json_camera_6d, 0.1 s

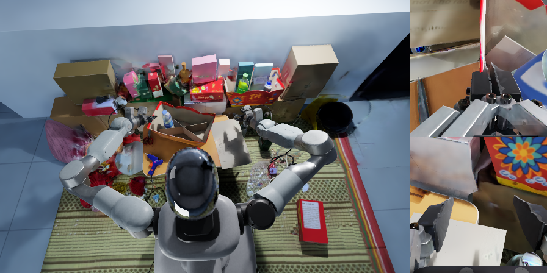R 204 -160 1410, -42 -40 82, 88 -38 27, 59. L -317 -130 1416, 43 -24 87, 90 12 -41, 3. Camera 1599, -2 -46 -89
{"right": {"position": [0.204, -0.160, 1.410], "rotation": [-0.201, -0.837, -0.509, 0.885, -0.378, 0.272], "gripper": 0.059}, "left": {"position": [-0.317, -0.130, 1.416], "rotation": [0.001, -0.963, -0.269, 0.904, 0.116, -0.412], "gripper": 0.003}}

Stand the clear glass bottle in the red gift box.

{"right": {"position": [0.287, -0.106, 1.453], "rotation": [-0.288, -0.817, -0.499, 0.867, -0.444, 0.228], "gripper": 0.060}, "left": {"position": [-0.317, -0.130, 1.416], "rotation": [0.001, -0.963, -0.270, 0.904, 0.116, -0.412], "gripper": 0.000}}
